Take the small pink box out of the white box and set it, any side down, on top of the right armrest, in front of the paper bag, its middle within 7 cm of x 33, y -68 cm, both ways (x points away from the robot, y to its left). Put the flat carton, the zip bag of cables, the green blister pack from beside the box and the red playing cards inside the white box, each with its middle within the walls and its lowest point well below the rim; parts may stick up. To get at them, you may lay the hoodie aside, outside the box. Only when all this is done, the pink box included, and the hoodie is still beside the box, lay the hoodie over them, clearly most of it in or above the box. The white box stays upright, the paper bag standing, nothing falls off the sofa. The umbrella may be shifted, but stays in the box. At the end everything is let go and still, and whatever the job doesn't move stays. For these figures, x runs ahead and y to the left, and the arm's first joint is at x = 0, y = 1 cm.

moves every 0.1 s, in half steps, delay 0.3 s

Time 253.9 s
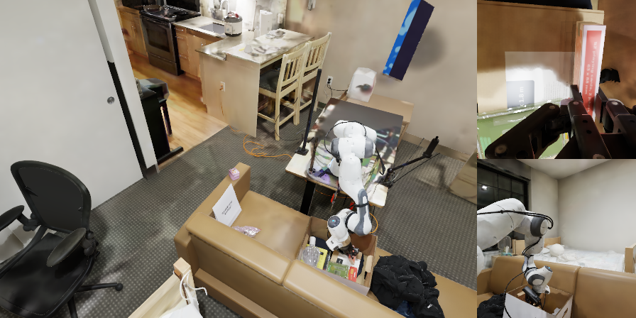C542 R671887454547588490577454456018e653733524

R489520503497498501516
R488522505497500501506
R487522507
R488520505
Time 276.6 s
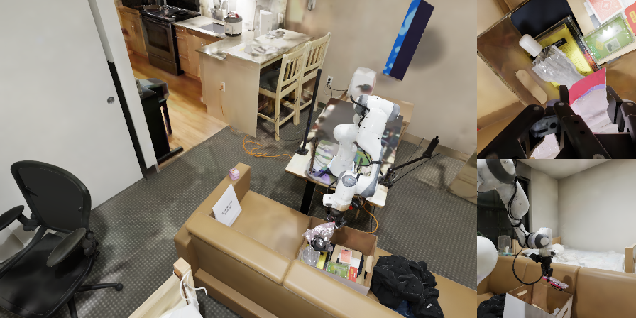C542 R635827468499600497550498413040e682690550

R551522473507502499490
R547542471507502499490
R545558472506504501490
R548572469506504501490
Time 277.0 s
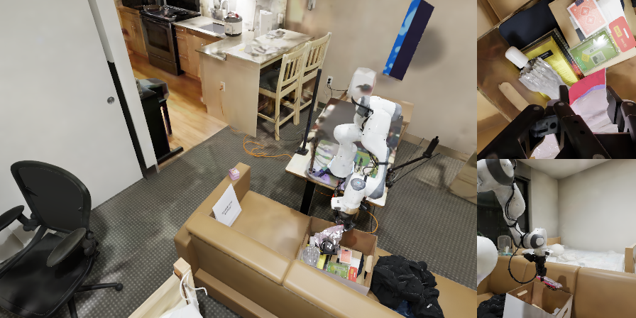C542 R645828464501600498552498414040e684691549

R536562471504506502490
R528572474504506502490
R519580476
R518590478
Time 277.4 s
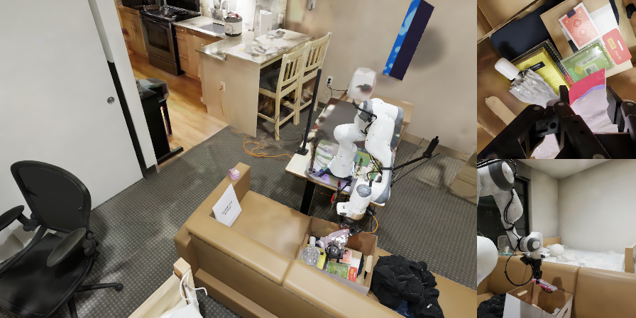C542 R653835461502600500552499415040e686694544

R512576482
R511582483
R508586484
R509594482
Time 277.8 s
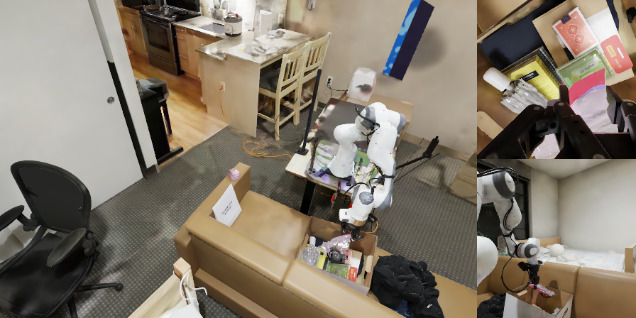C542 R657846459501600501552500414040e688700538

R506578485
R506584485
R506588485
R508594486
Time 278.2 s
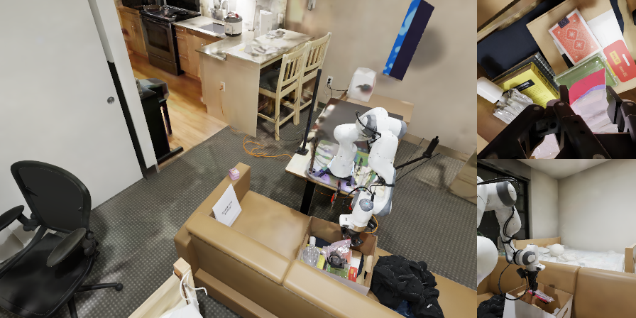C542 R660857459501600501551501414040e688707531

R508596489
R507590490
R506578489
R502554488
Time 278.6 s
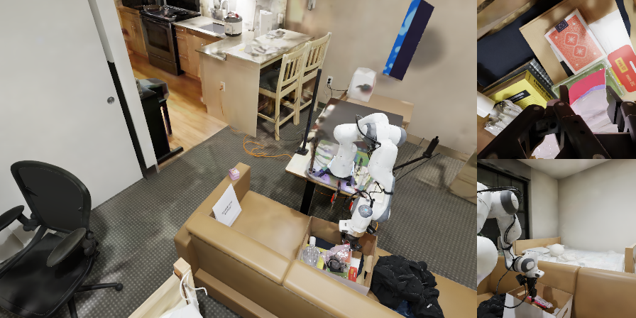C542 R661869459500600501550501413040e688714526

R501544489
R503542495
R505544498
R505546498
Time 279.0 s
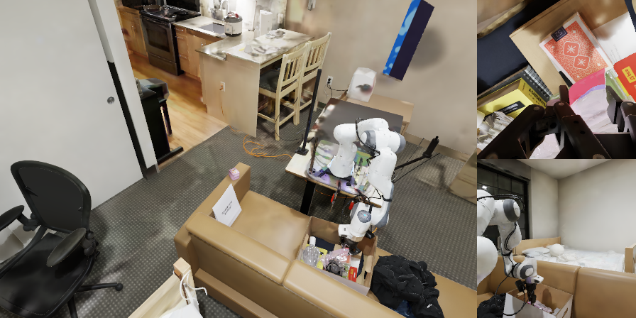C542 R662878458500600501550501413040e688721521

R505550498
R505550498
R505550498
R504550500
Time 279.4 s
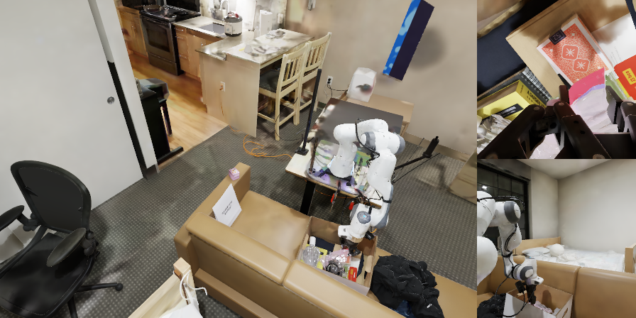C542 R663880458500600501549501413040e688723520

R503542499
R501536498
R501528498
R500526500
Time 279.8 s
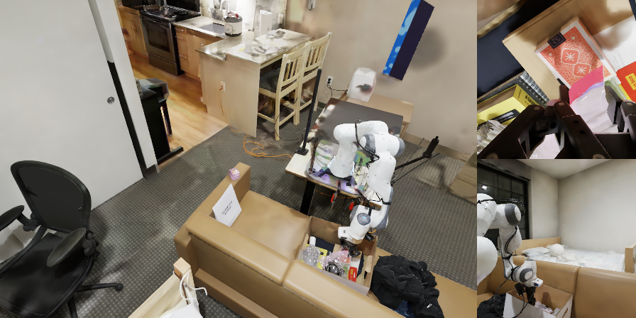C542 R663883458500600501549501413040e688726519

R502524501
R502524501
R502520501
R500516500
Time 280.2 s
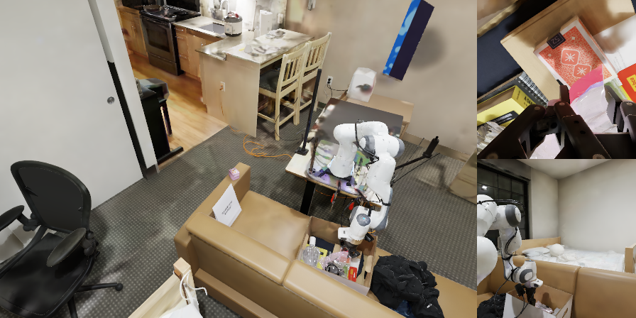C542 R663885458500600501549501413039e688727519

R502508501
hold
R504496502
R503494504
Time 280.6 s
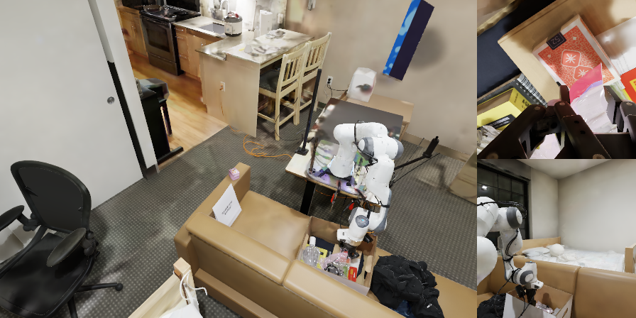C542 R663888458501600501550501414039e687729518

R503494504
R503494504
R503494504
R503494504
R503494504
R503494504
R503494504
R503494504
R503494504
R503494504
R503494504
R503496504
R503496504
R501498503
hold
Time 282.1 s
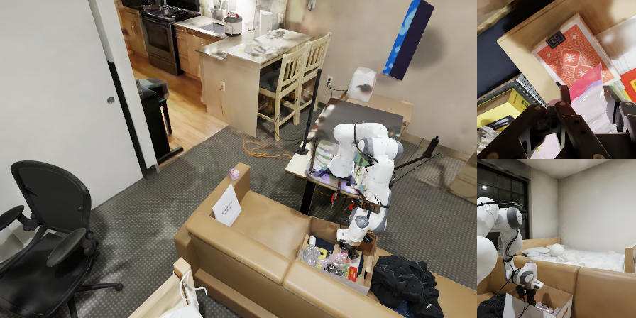C542 R663888458501600501550500413038e687730518

R501500503500500500528
R499500502500500500528
R499500502500500500528
R498500499499500502520
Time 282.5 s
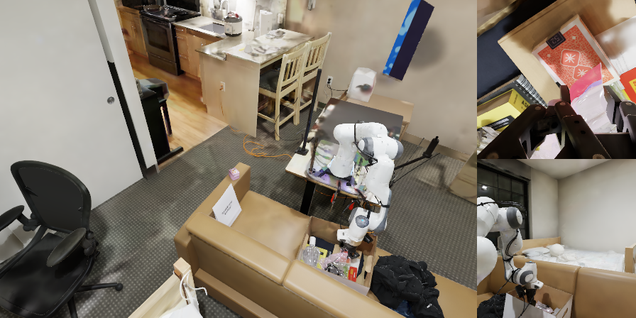C542 R663887458501600501550500413038e687729518

R496502498499500502510
R495502497
R495502497
R495502497
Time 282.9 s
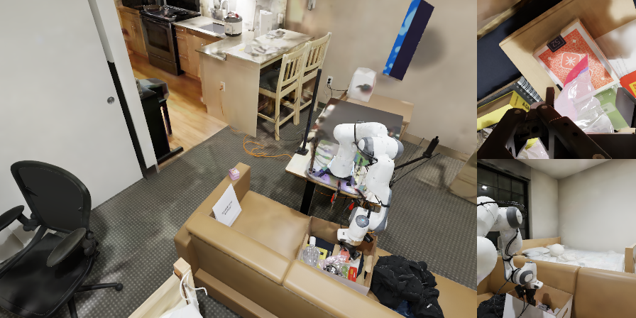C542 R664887458501600501550501414066e687729518

R495502497
R495502497
R495502497
R495502497
R496502498
R497502496
R499502497
R499504497
R499504497
R498504499
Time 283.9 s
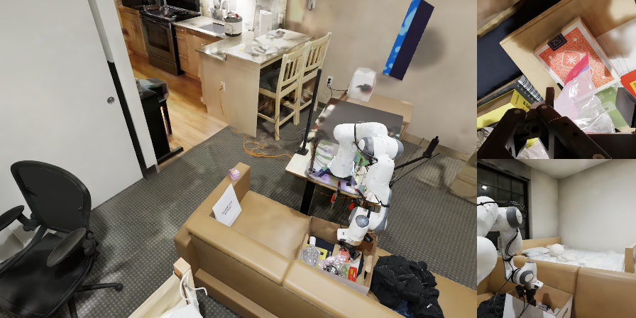C542 R663887458501600501550501414066e687729518

R498504499
R498504499
R500504500
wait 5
R498474495
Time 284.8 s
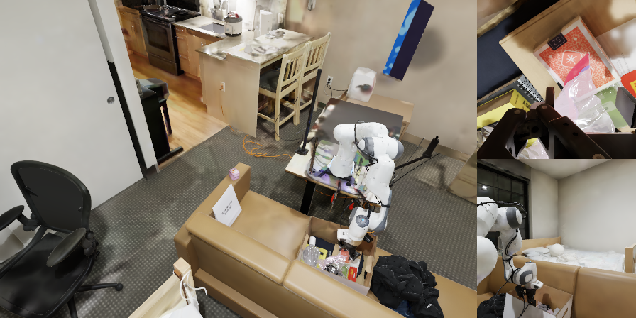C542 R663887458500600501550501414066e687728518

R497450489
R495404484
R496366482
R499336488
R502324496505502496500
R513322505506502497500
R523328508506502497500
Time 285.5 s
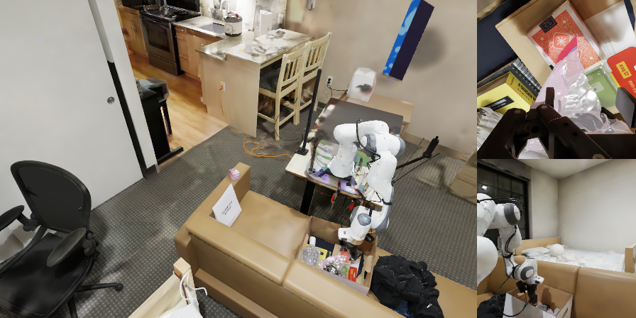C542 R661878453499600499551499414066e689723520

R548346508506506497500
R569362503505512496500
R583396506501520494509
R588426506499524493509
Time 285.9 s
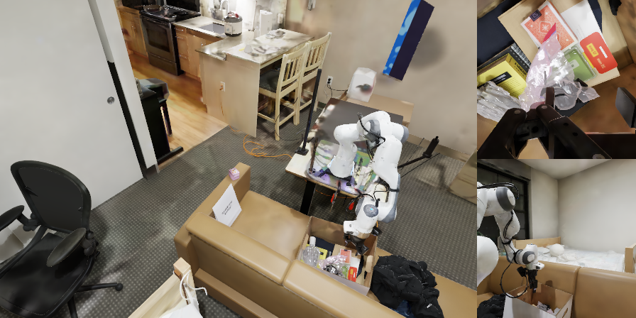C542 R662853447501600497551497414066e692710529

R584448508499528493507
R557468517501522494500
R559476513501522494500
R566482508499524493500
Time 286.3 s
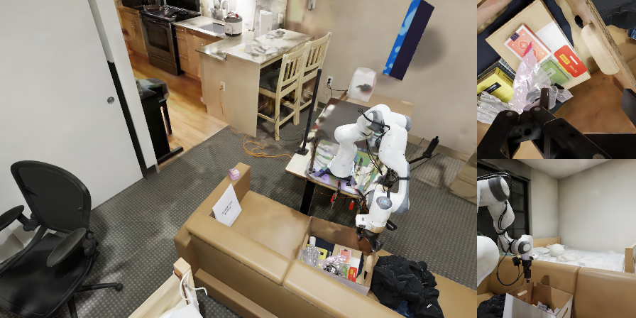C542 R675838443504600494543493410075e695702536

R581482500496526491500
R567484502497520494500
R572484500495520493507
R576484498495522493507
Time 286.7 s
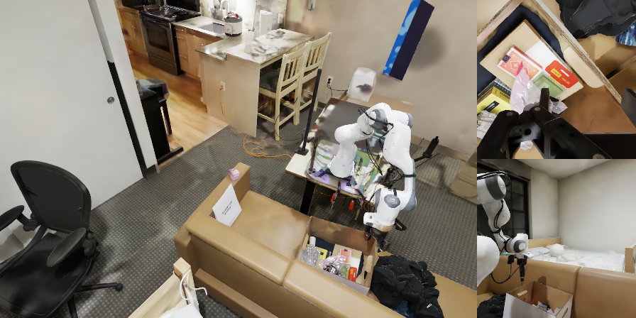C542 R685836442506600493533491406075e698700538

R585484493494526490505
R567486497495520493500
R571486495495520493500
R574486492495522493500
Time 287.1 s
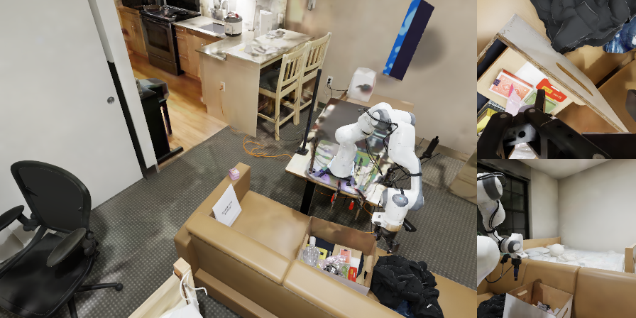C542 R696835439508599489524488404082e702700539

R585486489494524490500
R568488491495520493500
R570490488495520493507
R573492482495522493507
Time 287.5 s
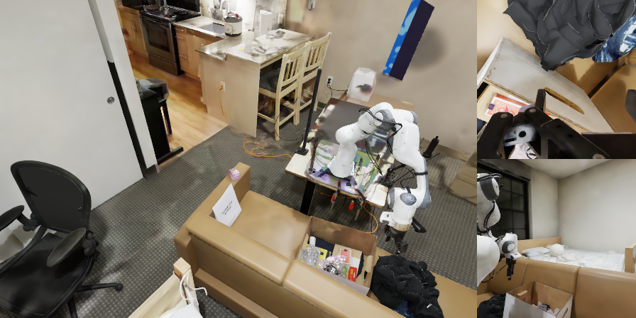C542 R708835438510598485515484402082e706701540

R579492479495524493505
R567496481497520494500
R560500480497518494500
R549502481497516494500
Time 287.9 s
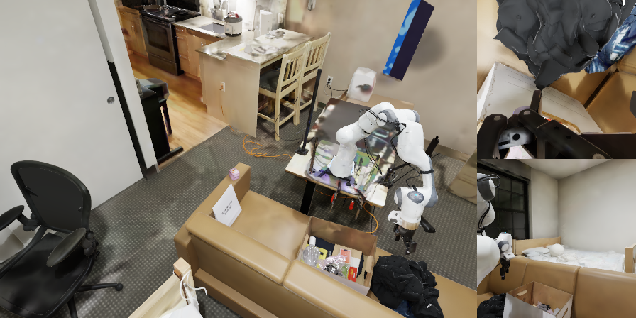C542 R719833436511598481506480402089e709701541

R542502481496516495500
R539500482497514496500
R535500485497512496500
R530500486499510497500
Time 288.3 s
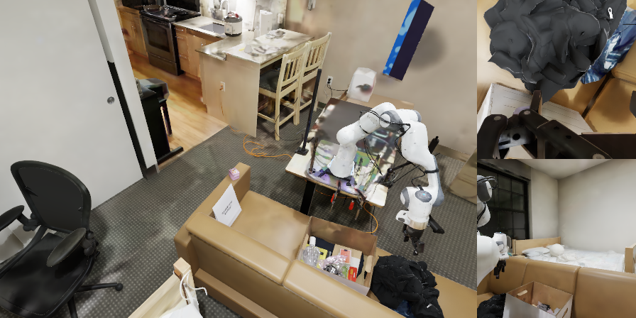C542 R728833434512597478499478402088e712702542

R523500487499510497500
R520500488499510497500
R517500489499510497500
R517500489499510497500
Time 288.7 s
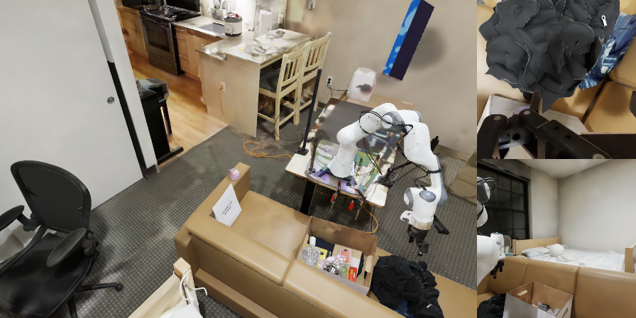C542 R734832433513596476494477403088e715703542

R512500490499508497500
R507500490
R504500493
R501500494
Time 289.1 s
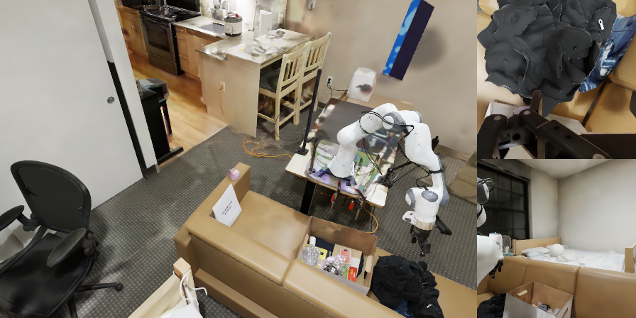C542 R736832432513596475491476403088e716704542

R501500494
R501500494
R500500496
hold
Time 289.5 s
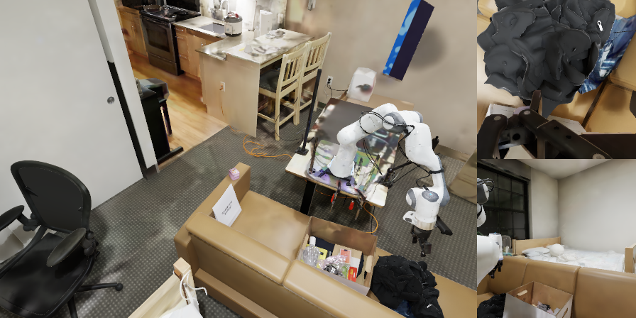C542 R737832432513596475490476403088e716704541

hold
hold
hold
hold
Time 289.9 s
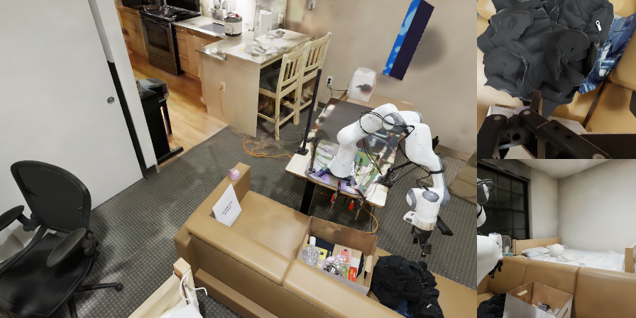C542 R737832431513596474488476404088e716704541

R499524493501498503500
R499550488503498504500
R500576482504496505500
R502594476504496505500
R504602471504496505500
R507578474
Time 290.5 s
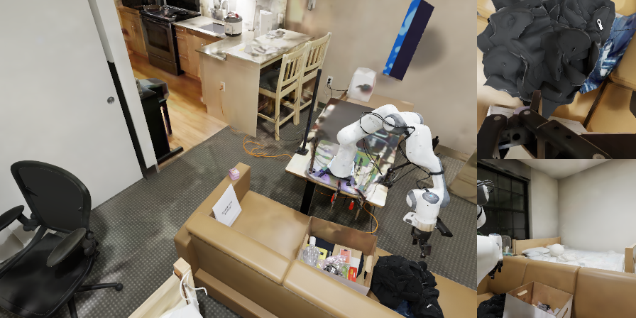C542 R737835431512596475488477403088e717706540

R509576471504496502500
R512576470
R512584470504496500500
R510568476
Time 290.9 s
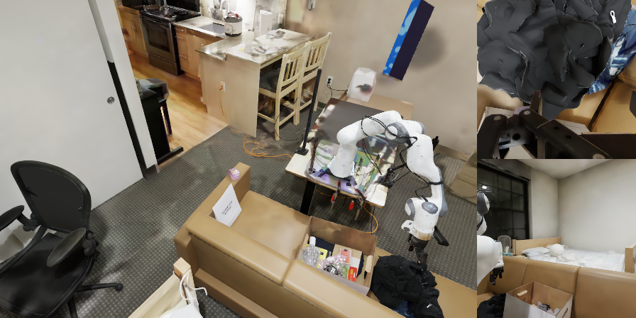C542 R736848429509597478490479403088e720715534

R509574475504496500500
R511578474506496501500
R512588473506496501500
R511570479507496499500
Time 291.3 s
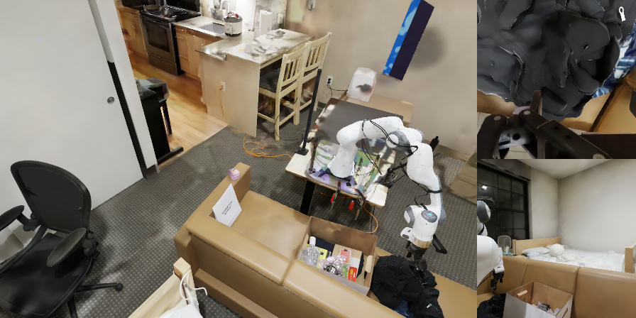C542 R737858426507598479491480402088e722724529

R509576480507496499500
R509580480507496499500
R510580481507498499500
R508584484507498499500
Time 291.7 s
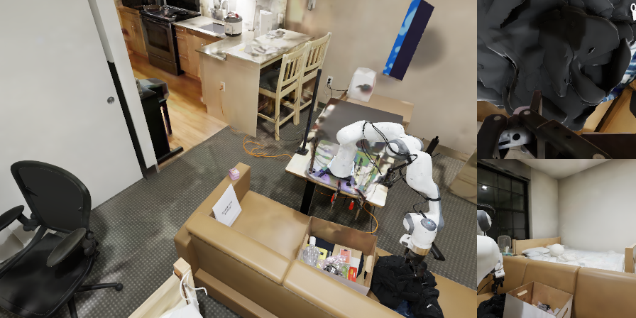C542 R737871423505598481493481402088e723736525

R508586489
R507586490
R508584493
R508560493
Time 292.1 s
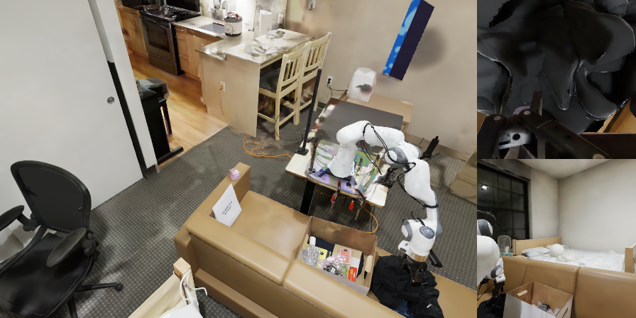C542 R738882421504598483494483402088e724746522

R508554493
R508548493
R507544495
R506534497
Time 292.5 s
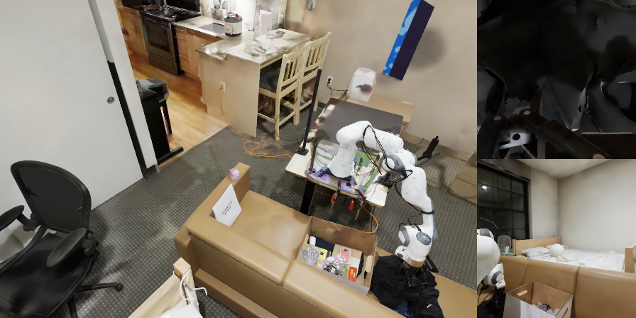C542 R738894421504599484495484401088e723757521

R506530497
R506526497
R506526497
R507526499
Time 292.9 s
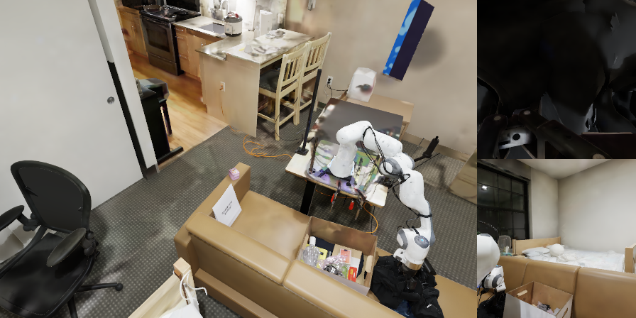C542 R738900420504599483495484401088e722763520

R509526500
R508528502
R510528503
R510524503
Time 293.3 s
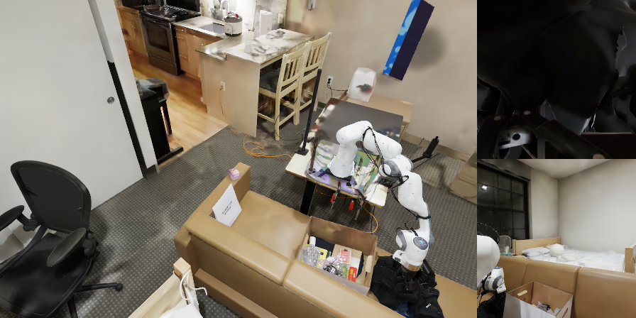C542 R737902420504598483495483402088e722766520

R511520506
R511518506
R510518507
R510516507
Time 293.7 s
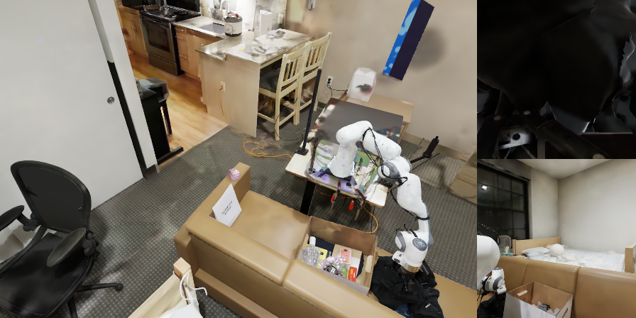C542 R737904419504598483495483402088e721769520

R510516507
R510516507
R510516507
R511516508
R511516508504500497460
R511516508504500497460
R510516507504498497460
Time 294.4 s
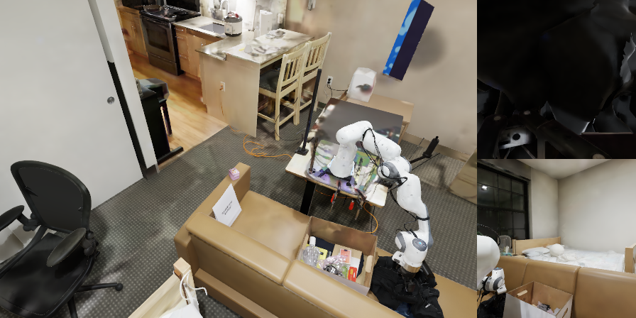C542 R737904419504598483495483402088e721769520

R511518508501498498460
R510520510501498498460
R510522512501498498460
R510522512503498499460
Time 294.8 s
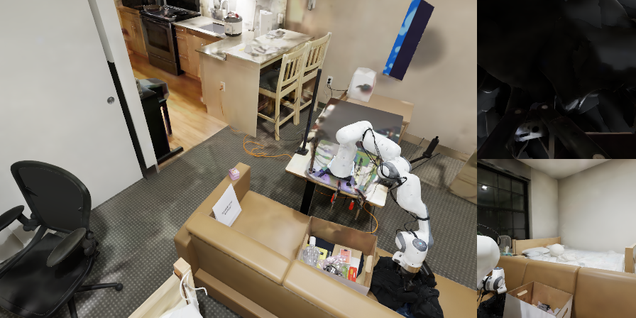C542 R737904419505599484494484401060e721769520

R510522512503498499460
R510522512503498499460
R510522512
R510522512
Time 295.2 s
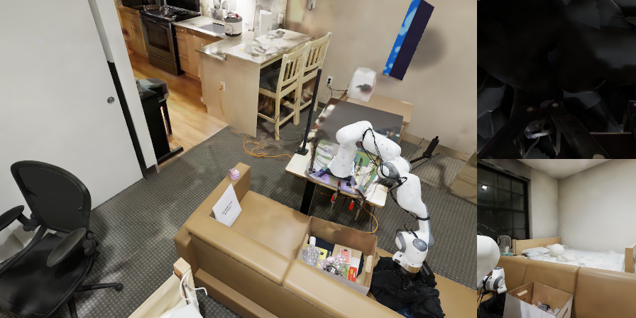C542 R737904418505598483494484401050e721769520

R510522512
R510522512
R510522512
R510522512
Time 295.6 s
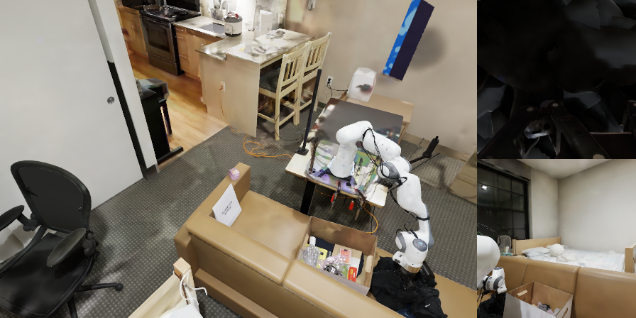C542 R737904418505598483494484401050e721769520

R510522512
R510522512
R510522512
R509522514
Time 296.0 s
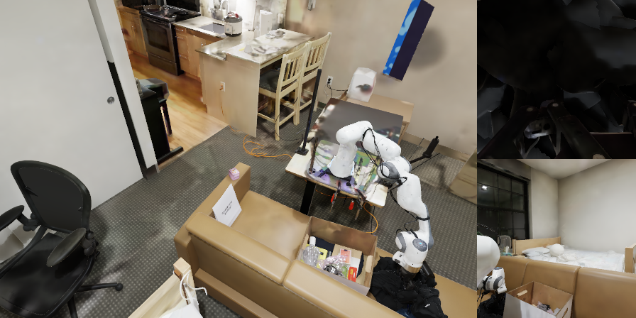C542 R737904418505598483494484401050e721769520

R510522512
R509522514
R510496512
R510470510
R511422508501498498490
R512376507
R511338506
R505314512501498498490
R495356522
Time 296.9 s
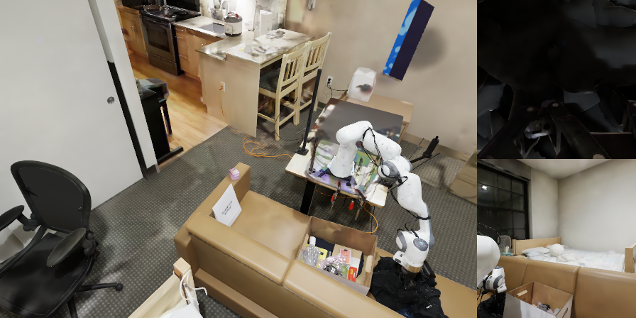C542 R738901418505598483494483402049e721766520

R493354530505496498490
R490352531507496499490
R491336529504496500490
R494318528504496500490
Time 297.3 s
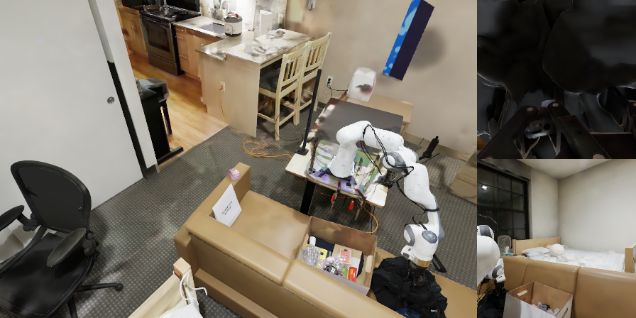C542 R741880414507598480493481402049e723750521

R496356532504494500490
R495354536505494498490
R490350536504494500490
R486334535504494500490
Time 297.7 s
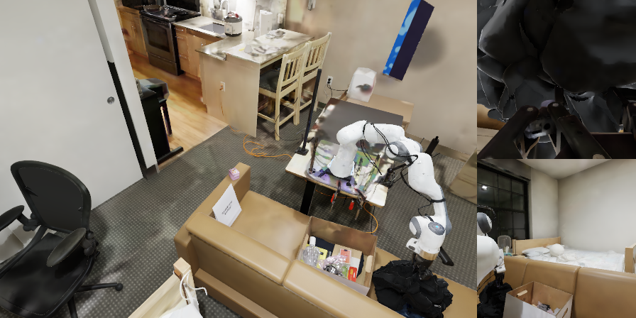C542 R740861413507598480492481402049e723736524

R488316535
R490354536
R491352538503498499490
R490350540
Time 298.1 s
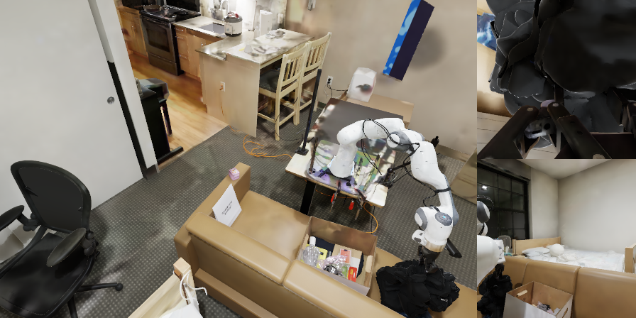C542 R740843414507598480493481402049e723724529

R492334541503498499490
R492318541
R493356539
R490354540501500498490
